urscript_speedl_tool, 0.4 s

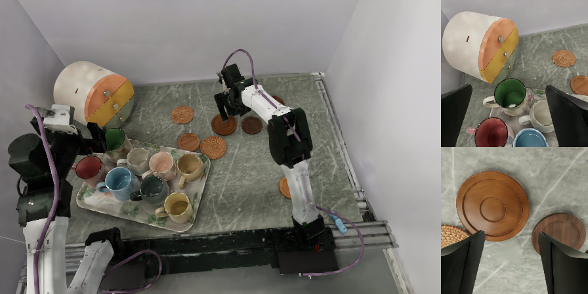R 32 838 636, -19 88 43, 92 0 39, 66. L -382 568 397, 2 14 99, 99 14 -4, 92. Camera 909, -2 87 50, 100 2 0

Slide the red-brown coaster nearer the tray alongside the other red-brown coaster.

speedl(in_tool([-0.007, -0.025, 0.037, 0.05, 0.02, -0.07]), a=5) # right
rq_move(73) # right
speedl(in_tool([0.000, 0.000, 0.000, 0.00, 0.00, 0.00]), a=5) # left
rq_move(2) # left
